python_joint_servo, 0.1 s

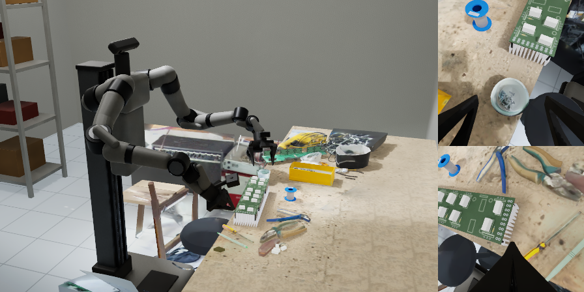R joints -24 58 -22 -94 64 40 -20, 548 -283 83, 56 47 -68, 37 -88 -30, 0. L joints -9 29 -3 -111 -14 40 -74, 541 153 81, 31 -63 -72, -89 -45 1, 79. Camera 1003 -1653 833, -32 88 -34, 94 34 0
right.servo_j([-0.421, 1.019, -0.377, -1.643, 1.110, 0.699, -0.354])
right.gripper.move(0.000)
left.servo_j([-0.151, 0.499, -0.058, -1.945, -0.252, 0.706, -1.289])
left.gripper.move(0.079)

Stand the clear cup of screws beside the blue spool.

left.servo_j([-0.151, 0.470, -0.085, -1.904, -0.275, 0.682, -1.254])
left.gripper.move(0.080)
